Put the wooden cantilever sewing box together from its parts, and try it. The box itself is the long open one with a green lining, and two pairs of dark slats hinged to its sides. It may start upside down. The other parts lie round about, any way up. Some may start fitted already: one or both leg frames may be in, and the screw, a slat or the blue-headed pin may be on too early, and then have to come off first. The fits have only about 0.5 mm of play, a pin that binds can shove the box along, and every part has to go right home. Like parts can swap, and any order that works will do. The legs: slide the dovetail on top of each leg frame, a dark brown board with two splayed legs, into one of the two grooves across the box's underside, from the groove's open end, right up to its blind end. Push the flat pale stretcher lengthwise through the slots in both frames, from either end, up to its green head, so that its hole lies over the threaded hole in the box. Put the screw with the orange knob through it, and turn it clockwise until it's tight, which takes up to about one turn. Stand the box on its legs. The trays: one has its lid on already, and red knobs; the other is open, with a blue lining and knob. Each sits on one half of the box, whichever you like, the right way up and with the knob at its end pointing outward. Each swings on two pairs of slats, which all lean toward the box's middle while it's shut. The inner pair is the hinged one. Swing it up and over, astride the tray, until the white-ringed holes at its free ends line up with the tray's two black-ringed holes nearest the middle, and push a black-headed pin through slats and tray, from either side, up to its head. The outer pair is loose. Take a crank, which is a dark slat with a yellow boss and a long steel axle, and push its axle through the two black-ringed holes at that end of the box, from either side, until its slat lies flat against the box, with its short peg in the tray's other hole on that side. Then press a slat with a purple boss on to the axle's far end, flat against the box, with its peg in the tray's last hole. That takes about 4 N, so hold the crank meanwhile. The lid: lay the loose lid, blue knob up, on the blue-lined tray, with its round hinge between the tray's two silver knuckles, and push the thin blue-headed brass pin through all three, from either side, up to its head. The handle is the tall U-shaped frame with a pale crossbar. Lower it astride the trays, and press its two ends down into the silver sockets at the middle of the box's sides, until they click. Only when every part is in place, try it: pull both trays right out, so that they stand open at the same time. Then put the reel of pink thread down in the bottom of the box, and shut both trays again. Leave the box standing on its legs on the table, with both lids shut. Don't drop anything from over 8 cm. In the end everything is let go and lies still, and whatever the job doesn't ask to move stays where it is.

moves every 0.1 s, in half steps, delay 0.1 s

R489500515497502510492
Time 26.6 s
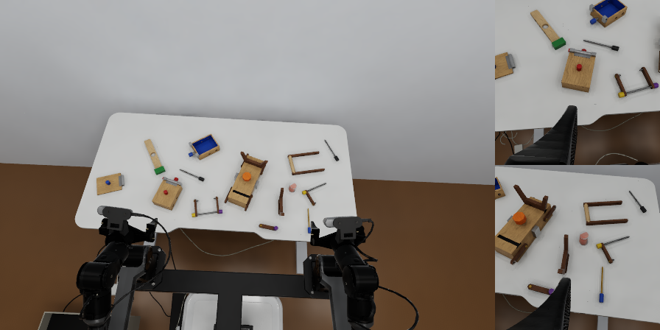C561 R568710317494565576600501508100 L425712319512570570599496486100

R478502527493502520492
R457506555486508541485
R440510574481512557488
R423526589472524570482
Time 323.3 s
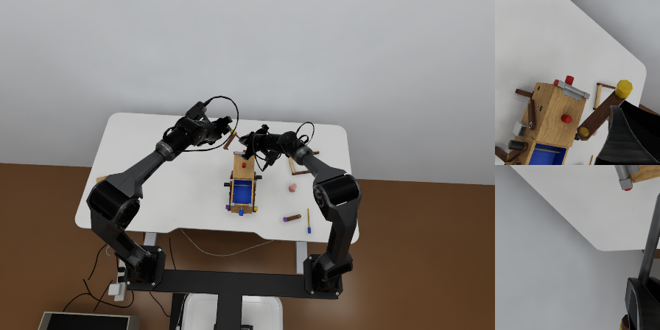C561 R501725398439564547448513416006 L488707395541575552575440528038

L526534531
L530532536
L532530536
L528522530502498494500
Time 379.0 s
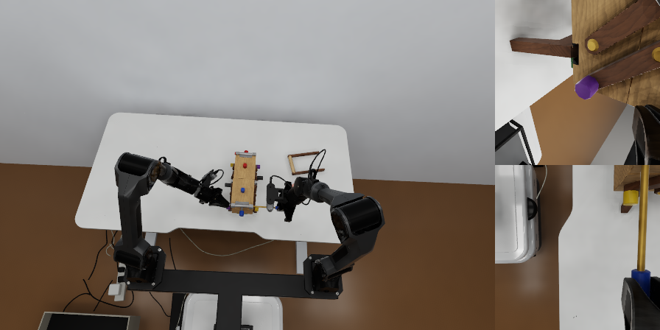C561 R537756344474597500506501600011 L489763348581554476555416498000

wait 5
R494500500 L502500498
R488500501 L506500498
R490500501 L504500498
R488500501 L504500500
R486500501 L504500502
R482500501 L504500502
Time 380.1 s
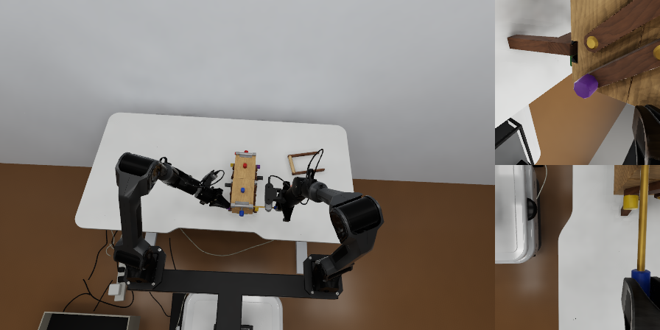C561 R536756344474597500505501600011 L490763347581554475555416498000

R482500501 L502500504
R482500501 L502500504
R482500501 L500500504
R482500501 L500500504
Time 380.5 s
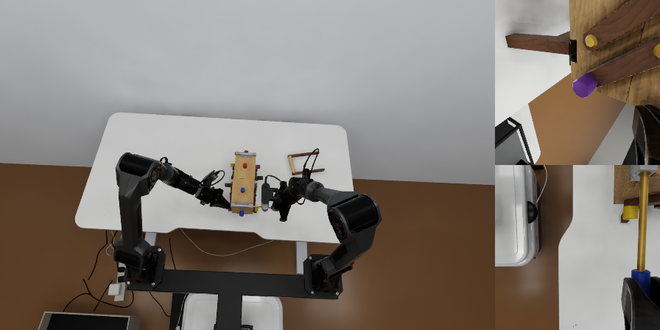C561 R533756344474597500505501600011 L490762347581554475555416498000

R484500501
R484500501
R482500501
R482500501
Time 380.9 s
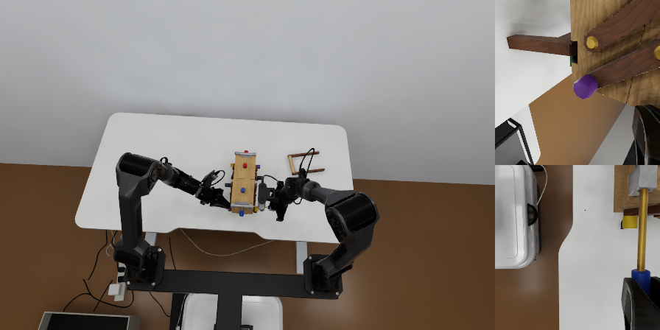C561 R530756344474597500506501600011 L490763347581554476555417498000

R482500501
R482500501
R482500501
R482500501
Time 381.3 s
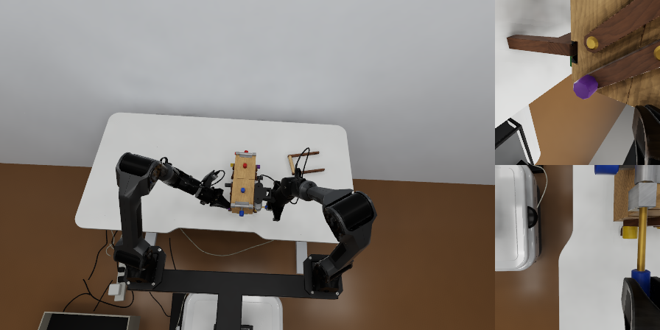C561 R527756344474597500506501600011 L490763347581554476555417498000

R484500501
R482500501
R482500501
R482500501
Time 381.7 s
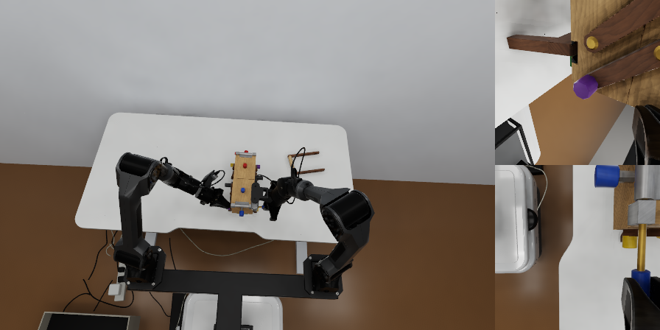C561 R524756345474597500506501600011 L490763347581554476555417498000

R484500501
R488500501
R494500500
hold
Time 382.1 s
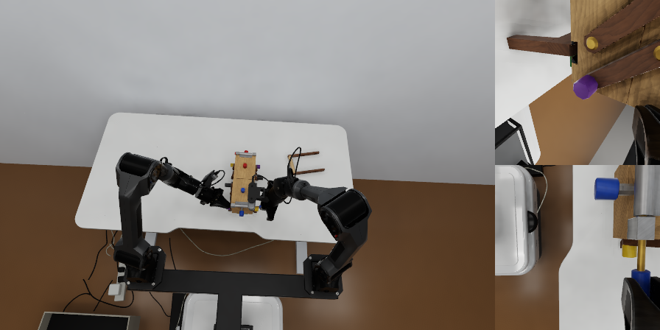C561 R522756345474597500506501600011 L490763347581554476555417498000

hold
hold
R494500500 L502500502
R488498501502502502490 L504500502
R482498503 L506498500500500498500
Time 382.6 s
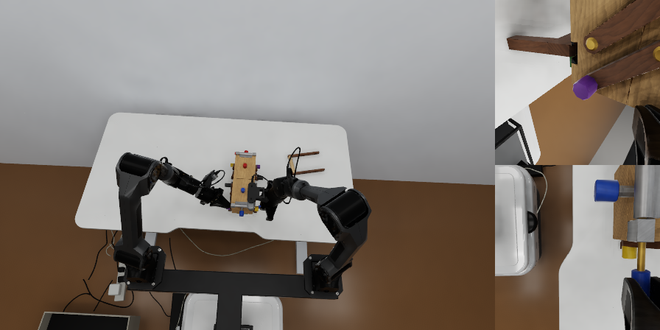C561 R522756345474597501506501600011 L490763347581554476555417498000

R480496503 L506498500
R476496505502500502490 L504498498
R476494507504500504490 L504496496500502498500
R474494507 L506496496
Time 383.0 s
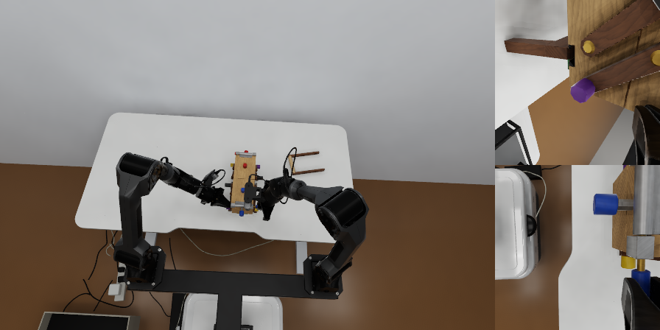C561 R519756345474597501506500600011 L491762348581554476555416498000

R473492510504502504490 L506496496500502496500
R478492509 L506496496
R486492509 L504496496
R486492509 L504494496
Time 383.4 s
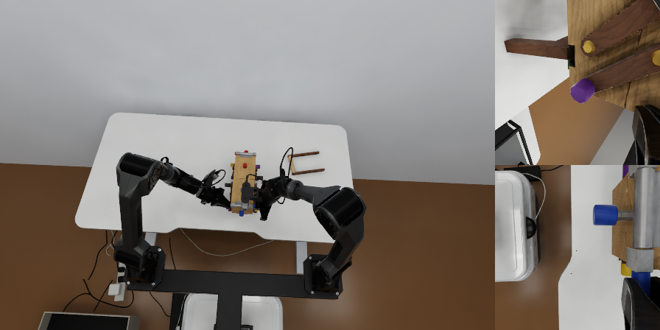C561 R517756345474597502507500600011 L491763348581554476555417498000

R486492509504500504490 L506494496
R486492509504500504490 L504494496
R486492509504500504490 L504494496
R486492509 L504496496
R488492509 L504496496
R488492509 L506496496
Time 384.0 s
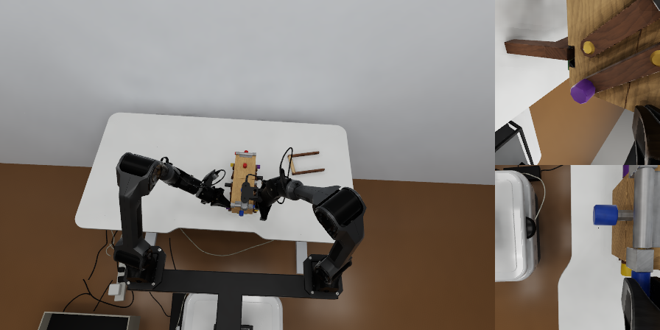C561 R517756345474597502507500600011 L491763348581554476555416497000

R488492509 L504496496
R492496504502500502514 L500498498
R496500500500500500514 L494502500500500500500
R496500500500500500511 L496502500
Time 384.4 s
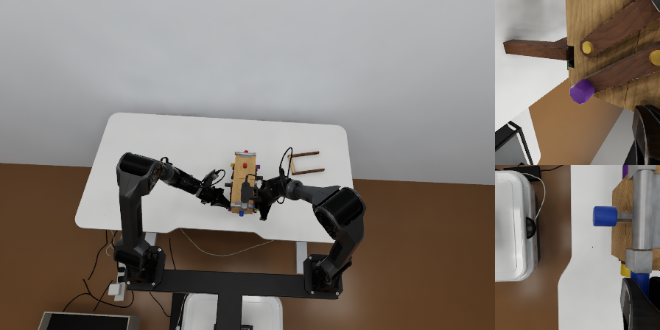C561 R516756346474596502506499600018 L491762348581553476554416497000

R508506494 L492508504
R512508491 L490508505
R512508491 L490508505
R512508491 L492508504
R512508491 L492508504
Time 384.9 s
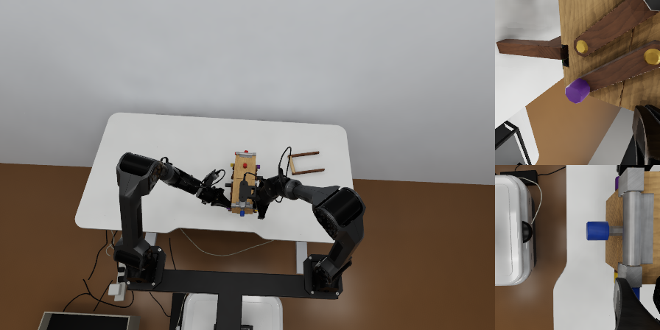C561 R514755346473596504506498600024 L491762347582552475553415497000

R509506489 L492508504
R507506490 L492508504
R506504494 L492506502
R504502498 L494506502
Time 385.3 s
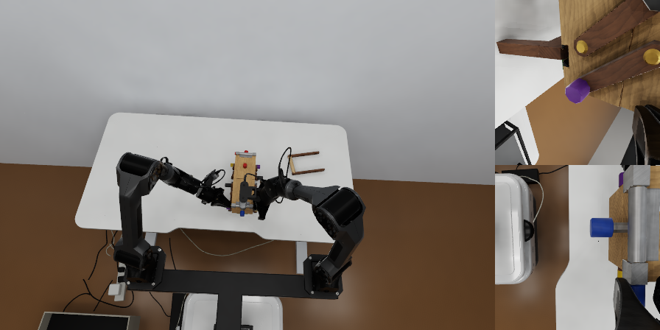C561 R515756346473596503506499600024 L491762347582552475553415497000

L494506502
L496506502
L496504500
hold
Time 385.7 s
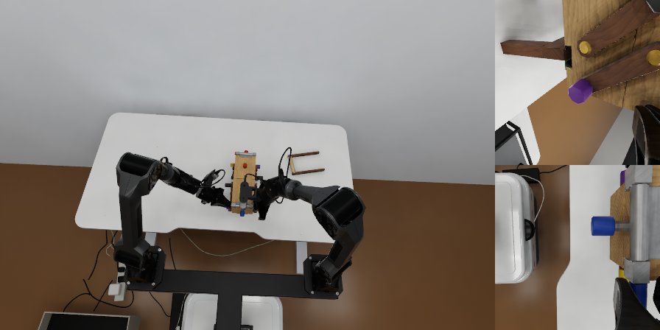C561 R515756345474596502506499600024 L491762348581553476554416497000

hold
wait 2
R504486498 L484502501
R510472497 L470502502
R529454508 L434500506506502508500
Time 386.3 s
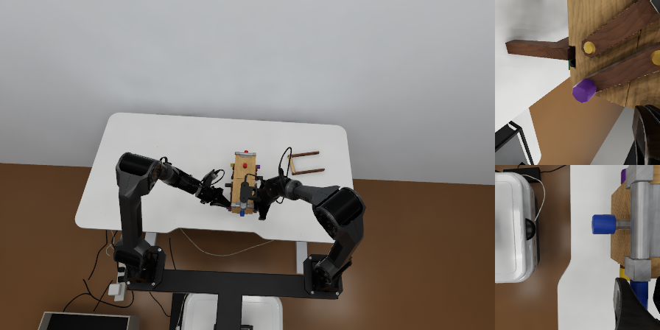C561 R516755345474597502506500600024 L490763348581554476554416497000

R545440521502498498500 L410496503511506513500
R571474558502492496500 L374486511524514529500
R587510589504486494500 L349478521537520544500
R598540611506484494500 L333474526543522554500
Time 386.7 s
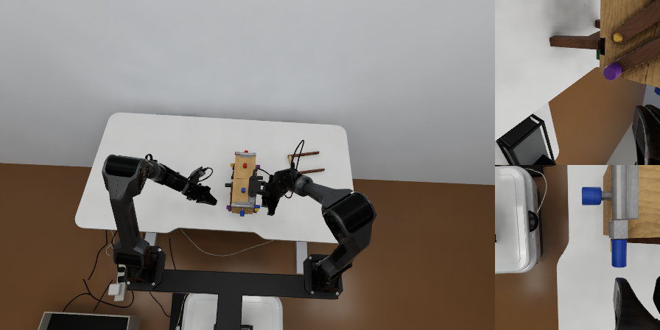C561 R525751349476597499507502600024 L474762351575563478562422489000

R601554614506484494500 L325474524545522558500
R601558616506484494500 L325472526545520558500
R599558619506484496500 L325472526545520558500
R601558618506484494506 L341474525541518552500
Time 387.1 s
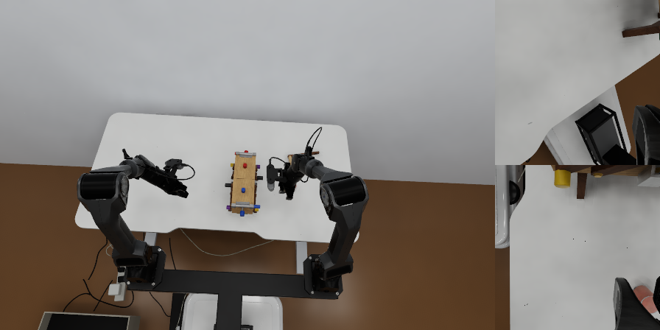C561 R545762369481598498499501600024 L442756357546588493580455460000

R603558616504484494506 L355476524537518548500
R605558614504484492500 L389482518530516538500
R607558612504482492500 L415486515524514529500
R598552603504484492500 L450492509515510517500
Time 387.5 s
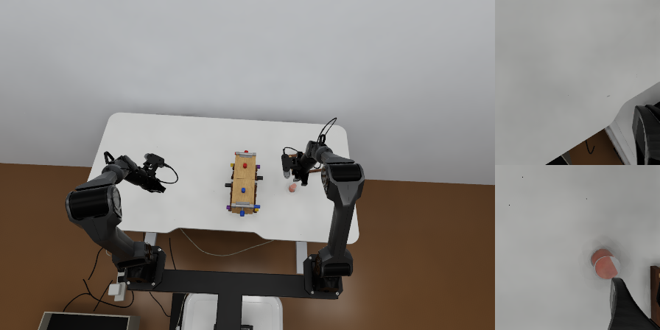C561 R562773388484599498493501600029 L422753360526597505583481448000

R589546593502484492500 L476494505509506510500
R566534570502488494500 L494496502504502504500
R551524555502490496500
R528510532502492498500
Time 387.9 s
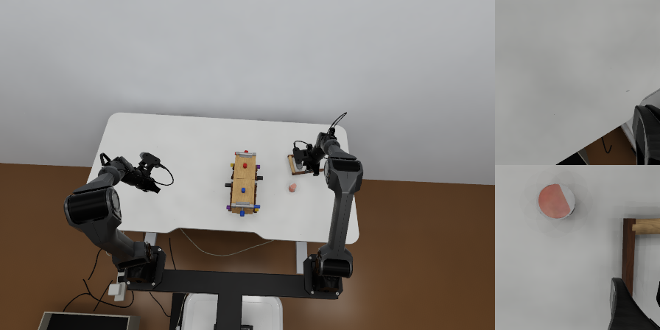C561 R574781399487599497488501599029 L420753360523597507583484446000

R513500517502494498500
R503494510
R500492508
R501492510
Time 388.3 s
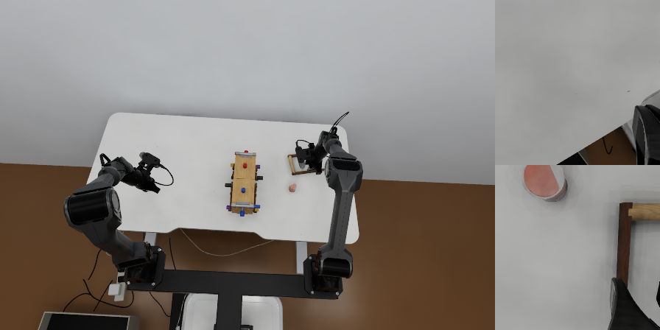C561 R576783401487599497486501599029 L419753360522597508583485446000

R500492508
R498494508
R498496504
R498496504
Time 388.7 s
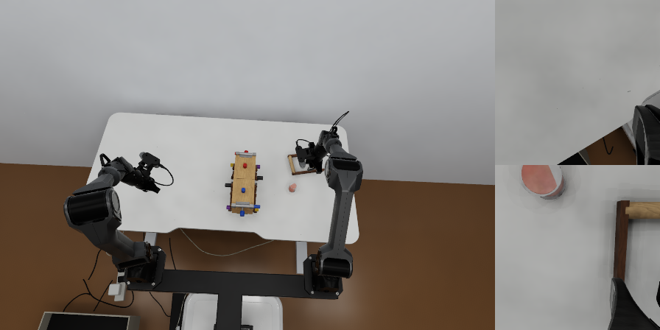C561 R576782402488599497485501599029 L419753360522597508583485446000

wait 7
R500510500
R498520500
R496540498
R496556500
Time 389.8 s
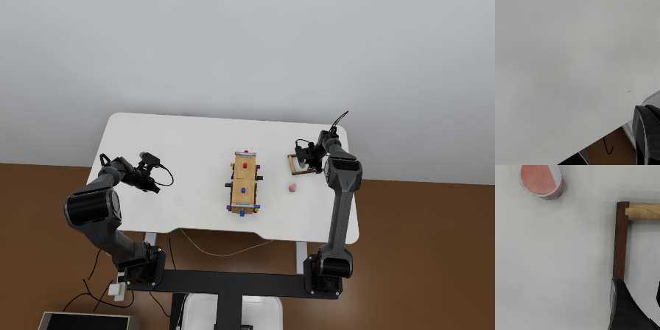C561 R576783402488599497485501599029 L419753360522597508583486446000

R494564502
R494564504
R494552506
R494540506
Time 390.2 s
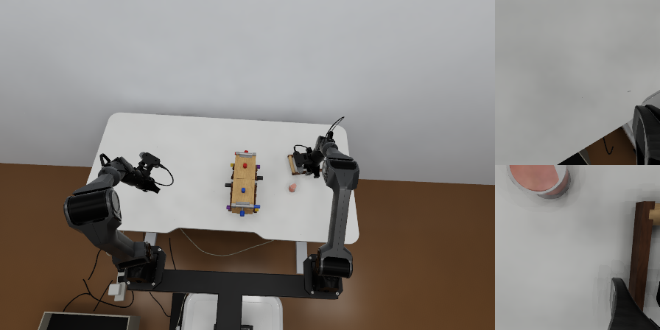C561 R576793400488599495484503599029 L419753360522597508583486446000

R496524506
R498512508
R498506508
R498504508
